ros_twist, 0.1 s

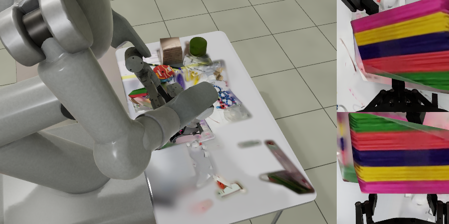R 313 -69 49, -5 26 -96, 98 18 -1, 69. L 310 37 44, 45 -36 -82, -89 -5 -46, 0. Camera 58 -763 1101, 17 60 -78, 96 -27 0

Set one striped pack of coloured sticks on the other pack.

right_twist: {linear: {x: 0.002, y: 0.006, z: 0.082}, angular: {x: 0.00, y: 0.00, z: 0.00}}
right_gripper: {position: 0.069}
left_twist: {linear: {x: -0.003, y: 0.003, z: 0.082}, angular: {x: 0.00, y: 0.00, z: 0.00}}
left_gripper: {position: 0.000}
